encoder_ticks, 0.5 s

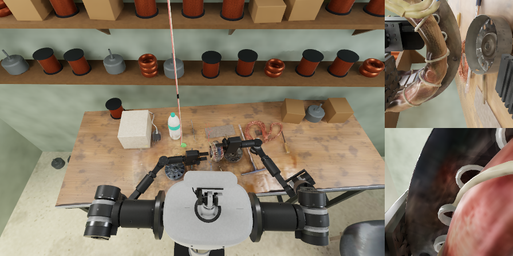R joints -63 70 55 -70 129 80 -7, 468 -86 246, -20 97 11, -3 10 -99, 31. L joints -91 -91 127 -100 -67 45 156, 454 -21 145, 20 -97 -12, -3 12 -99, 60. Camera -178 43 1380, 57 2 -82, 2 -100 -1
1331,2842,2673,1257,3510,2954,1967,31,1017,1011,3492,908,1280,2558,3825,60

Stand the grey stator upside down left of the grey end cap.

1331,2842,2673,1257,3510,2954,1967,0,998,1002,3514,940,1283,2541,3829,60
